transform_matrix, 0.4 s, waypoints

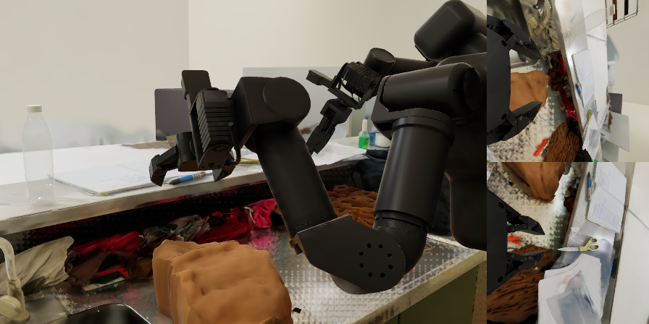R 499 -70 304, 48 14 -86, 27 -96 0, 44. L 375 452 312, 77 -29 -58, -35 -94 0, 103. Camera -363 936 520, 75 -64 -19, -65 -76 1
right matrix: 0.834 0.266 0.483 0.499 0.229 -0.964 0.137 -0.070 0.502 -0.004 -0.865 0.304; gripper: 0.044
left matrix: 0.539 -0.353 0.765 0.375 -0.202 -0.936 -0.289 0.452 0.818 0.002 -0.575 0.312; gripper: 0.103

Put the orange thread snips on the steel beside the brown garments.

right matrix: 0.816 0.276 0.508 0.665 0.238 -0.961 0.140 -0.051 0.527 0.007 -0.850 0.303
